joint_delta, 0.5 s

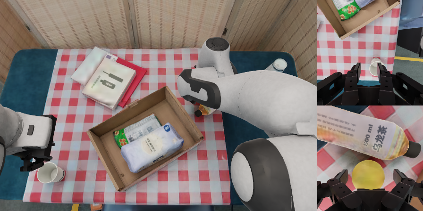R joints -1 36 6 -106 -6 140 91, 633 -199 39, -3 0 -100, -79 62 2, 85. L joints -4 -39 10 -155 7 117 44, 335 288 281, 0 0 -100, -100 -3 0, 32. Camera 217 -30 869, 40 1 -92, 1 -100 -1

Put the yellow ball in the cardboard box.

R501511499504499520500501 L500500500500500500500501
